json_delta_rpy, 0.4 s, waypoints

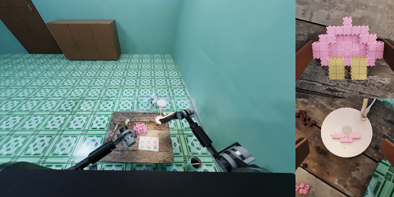R 660 -146 103, 45 26 -86, 50 -86 0, 74. L 485 166 37, 17 3 -98, 24 -97 1, 65. Base. Camera 133 0 940, 69 0 -73, 1 -100 0

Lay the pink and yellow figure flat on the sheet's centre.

{"right": {"position": {"x": 0.3, "y": 0.1, "z": 0.5}, "rotation": {"roll": -0.1, "pitch": 0.4, "yaw": 0.4}, "grip": 1.00}, "left": {"position": {"x": -22.6, "y": -171.2, "z": 14.8}, "rotation": {"roll": 1.1, "pitch": -1.7, "yaw": -33.2}, "grip": 0.81}, "base": {"forward": 0.0, "left": 0.0, "turn_left": -0.2}}
